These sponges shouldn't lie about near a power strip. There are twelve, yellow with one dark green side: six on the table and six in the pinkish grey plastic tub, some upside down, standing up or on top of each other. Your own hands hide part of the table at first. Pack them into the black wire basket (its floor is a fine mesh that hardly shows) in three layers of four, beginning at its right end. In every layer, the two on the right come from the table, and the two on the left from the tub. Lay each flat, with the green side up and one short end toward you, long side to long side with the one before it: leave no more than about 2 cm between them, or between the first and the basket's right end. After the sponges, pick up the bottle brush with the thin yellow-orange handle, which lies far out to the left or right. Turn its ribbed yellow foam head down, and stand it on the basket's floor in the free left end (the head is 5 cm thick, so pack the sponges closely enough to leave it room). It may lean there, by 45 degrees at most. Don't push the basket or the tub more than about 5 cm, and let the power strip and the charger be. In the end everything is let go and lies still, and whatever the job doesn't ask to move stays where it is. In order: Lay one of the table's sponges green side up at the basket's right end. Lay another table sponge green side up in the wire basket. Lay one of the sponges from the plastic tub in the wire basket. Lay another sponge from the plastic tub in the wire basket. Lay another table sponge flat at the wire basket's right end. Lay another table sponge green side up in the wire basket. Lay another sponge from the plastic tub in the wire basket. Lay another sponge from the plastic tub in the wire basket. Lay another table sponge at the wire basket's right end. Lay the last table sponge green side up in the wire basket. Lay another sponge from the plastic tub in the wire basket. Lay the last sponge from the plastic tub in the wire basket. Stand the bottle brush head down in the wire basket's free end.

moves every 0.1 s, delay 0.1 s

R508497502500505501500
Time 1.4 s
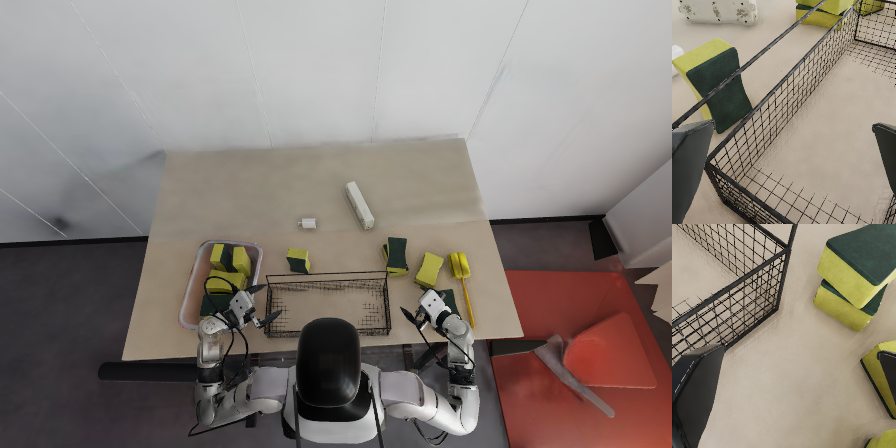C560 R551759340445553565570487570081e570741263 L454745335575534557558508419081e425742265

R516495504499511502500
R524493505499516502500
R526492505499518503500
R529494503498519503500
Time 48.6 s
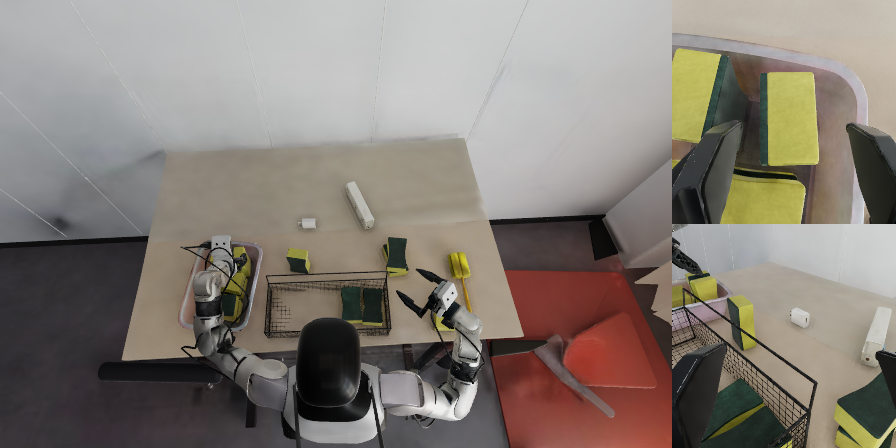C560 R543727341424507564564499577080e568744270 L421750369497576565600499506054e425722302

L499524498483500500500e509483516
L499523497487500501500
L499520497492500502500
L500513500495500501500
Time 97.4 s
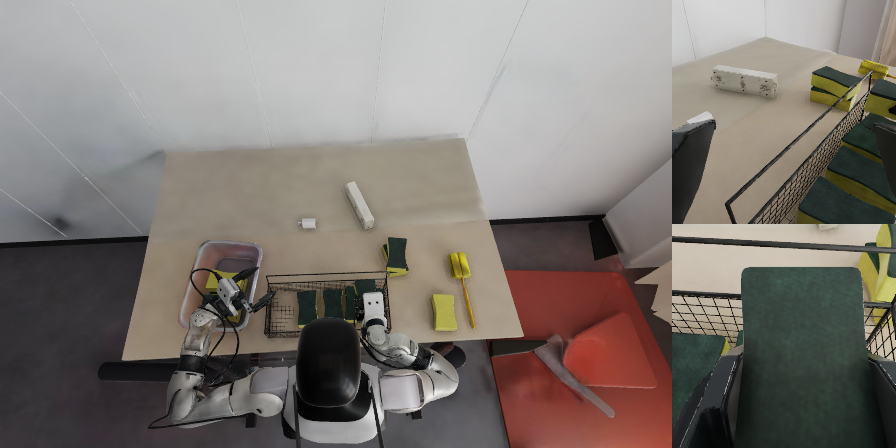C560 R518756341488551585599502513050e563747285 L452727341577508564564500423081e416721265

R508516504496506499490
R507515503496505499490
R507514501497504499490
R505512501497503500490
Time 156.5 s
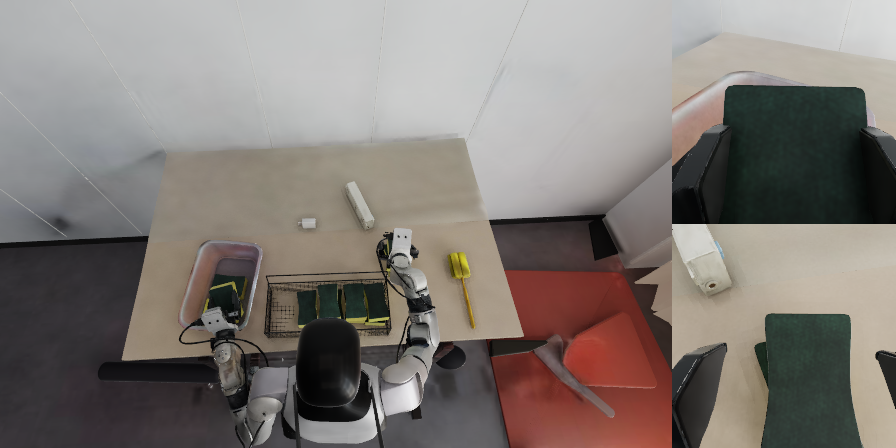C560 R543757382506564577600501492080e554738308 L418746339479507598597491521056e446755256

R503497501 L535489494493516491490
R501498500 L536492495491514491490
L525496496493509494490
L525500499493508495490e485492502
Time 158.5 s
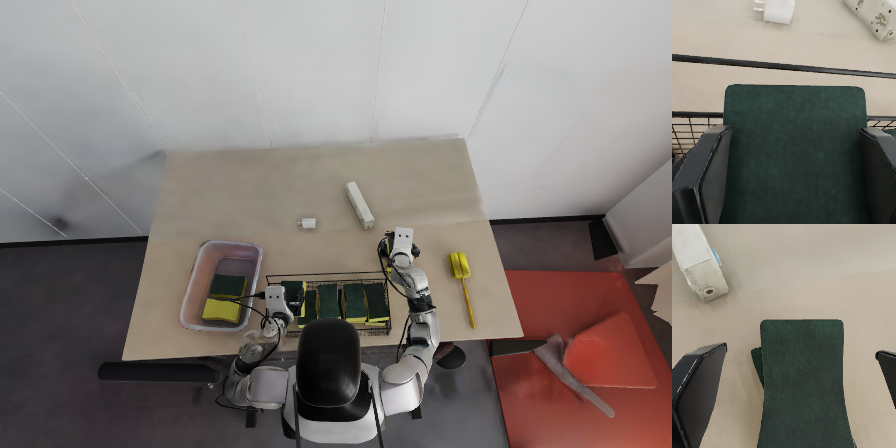C560 R544756383506563578600501491080e554737308 L466752345515545588598481493056e436753279

L503498503501496501490
L502499503501496501490
L502499503501496501490
L498498502501496501490
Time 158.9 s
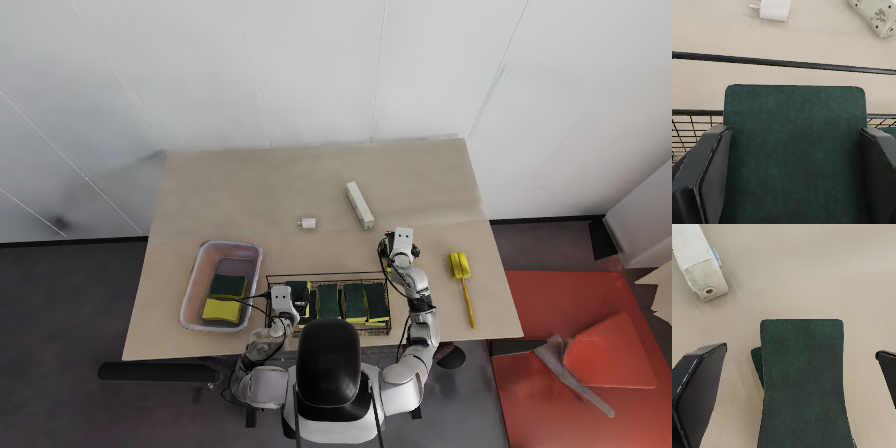C560 R544756383506563577600501491080e554737308 L469752345513545588598483494056e439754282

L496498502501497500490e498499501
L495497502501497499490
L495496503502497499490
L495497502501497499490
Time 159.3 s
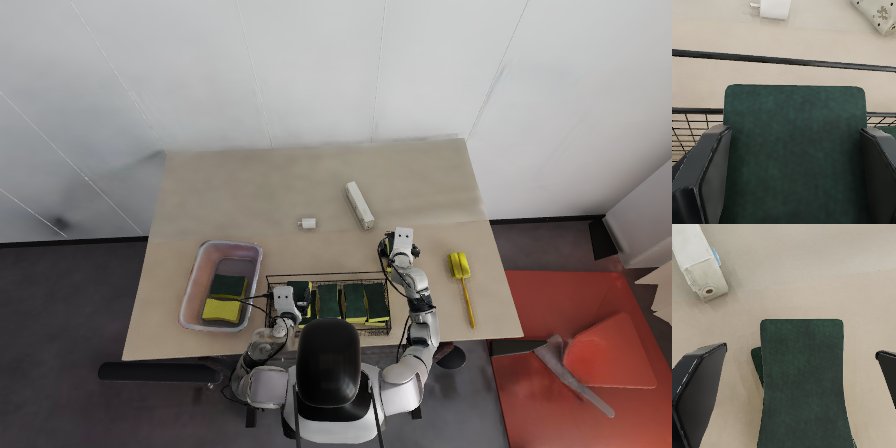C560 R544756383506563577600501491080e554737308 L470753345512545588599484494056e439754282

L494496502502497499490
L495497502501497499490
L497498501
hold
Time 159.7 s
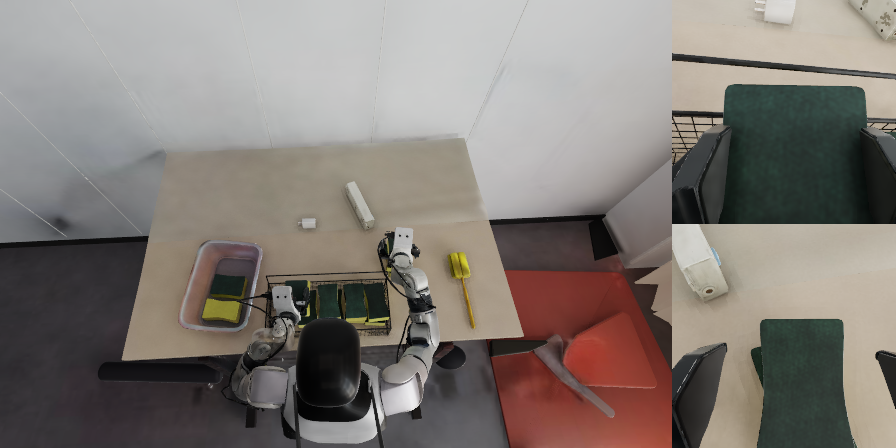C560 R544756383506563577600501491080e554737308 L468752345510544589599484497056e439754282

hold
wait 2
R502509505498500500500 L504510501496501500490
R505519509496499500500 L508520501492501500490
R505524510497500499500 L510527500489502501490
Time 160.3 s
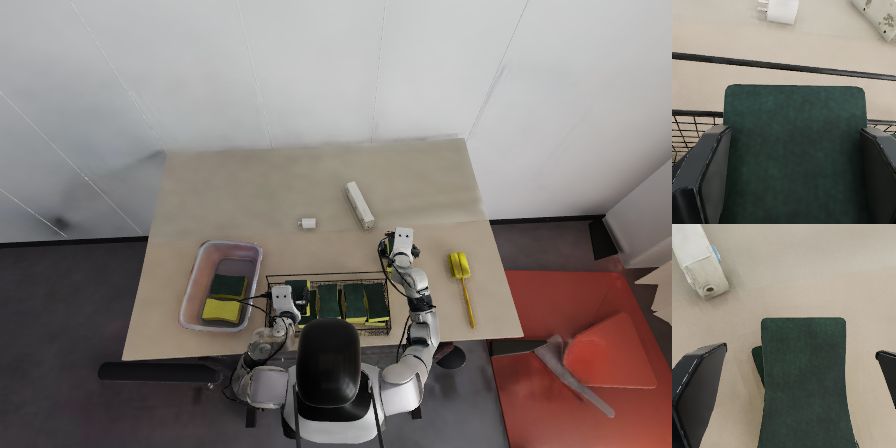C560 R544758383505564576600502491080e554737308 L469753345510546588599483497056e439755282

R503522510 L510527499489502502490
R501517509502500499500 L508523499491501503490
R500516508502500499500 L508520499492501502490
R499511507503499499500 L505515499492501502490
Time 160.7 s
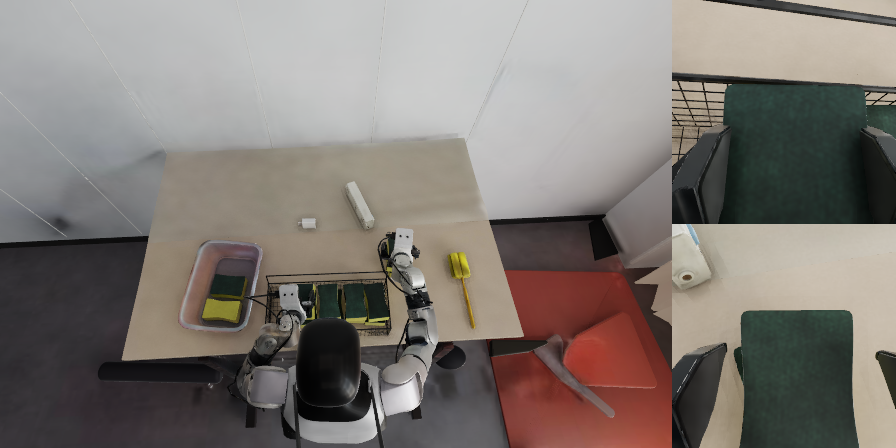C560 R546765386506565576600502491080e553737308 L472762345511557581599484498056e442756284

R499511505 L504512500490500502490
R499507503501500499460 L507508499493501501490
R498504502501500499460 L510506498495501501490e499497509
R498501501501500499469 L510503498e498497506
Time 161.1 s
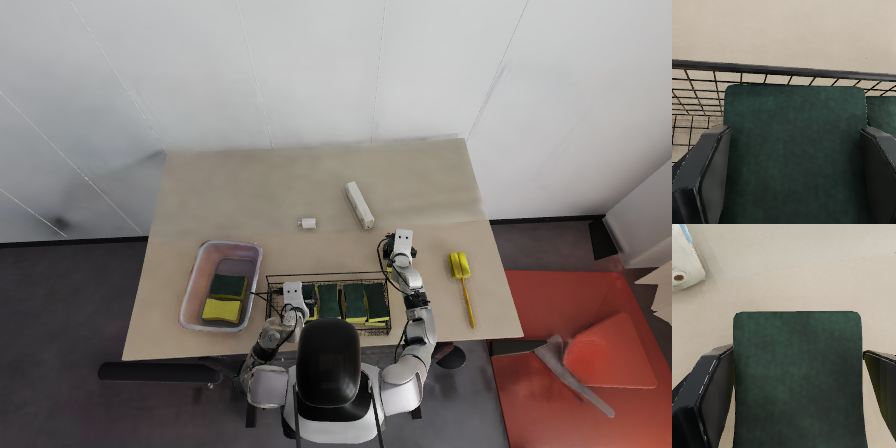C560 R546768388506564577600502491050e552738308 L474764346510563577599485500056e443755287

R498501500500499499485 L510502499
R497501500500499499485 L508502499
R497501500500499499485 L501502499500501500518
L496501499500501500518
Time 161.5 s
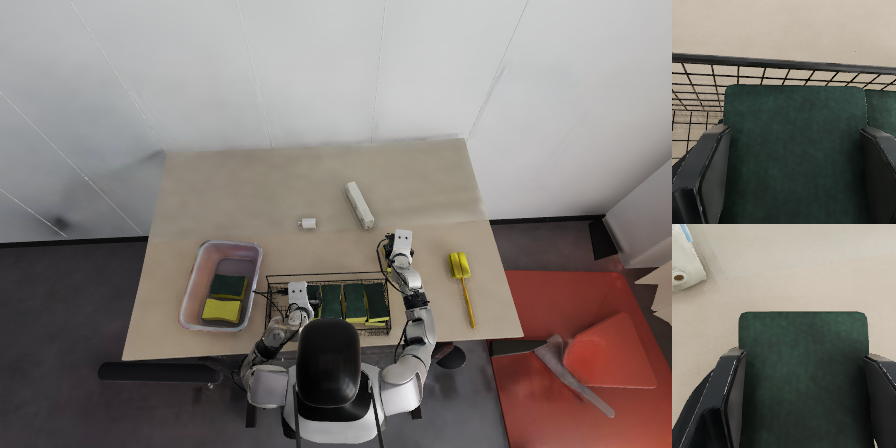C560 R546768387507563577600501491050e552738308 L477765345510564576599485499060e443755289

L494501500500500500512
L496499500
Le494497500
Le494497500
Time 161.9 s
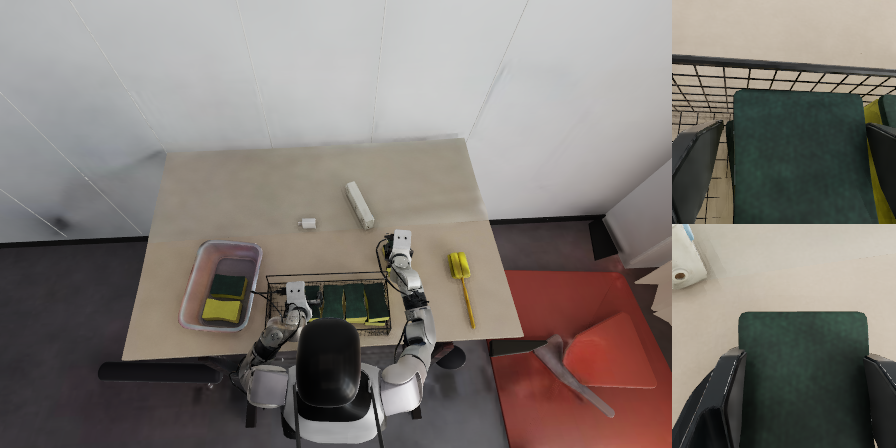C560 R546768387506563577600501491050e552738308 L475765346509563577599486500073e442755288

hold
L502500499
hold
hold
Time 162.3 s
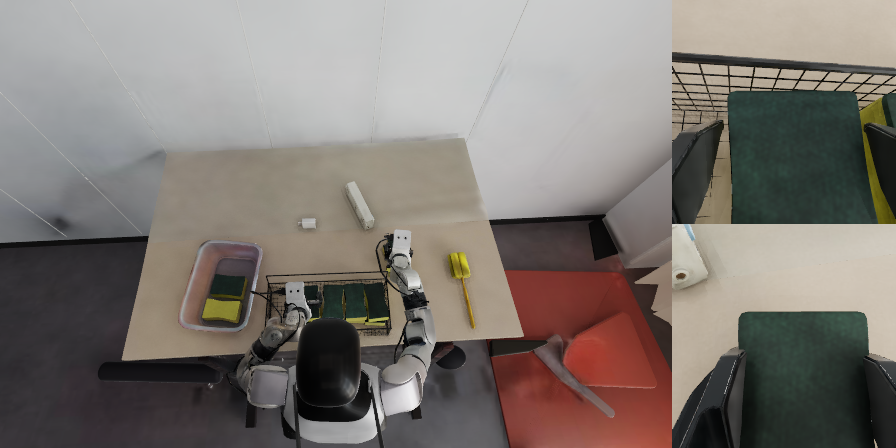C560 R545768388506563577600501491050e552738308 L475765345509564576599486500073e441754288

hold
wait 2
R500493500 L499493499503500500505
R500486499501500500490 L499486498506500500505
R500475497503499501490 L496477498510502499505
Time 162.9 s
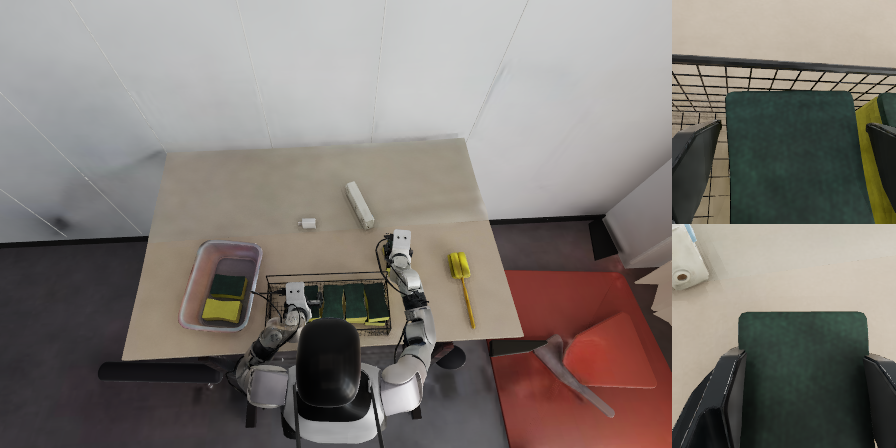C560 R545767387507564577600500492050e553738308 L475763345511561578599485498077e440754287

R501464498506499501490 L493472498513503499500
R498459496509497502490 L489474497513507500500
R495459494510496503490 L487477497511510501500e470482485
R495464495509496503490 L486482499508509502500e472481486
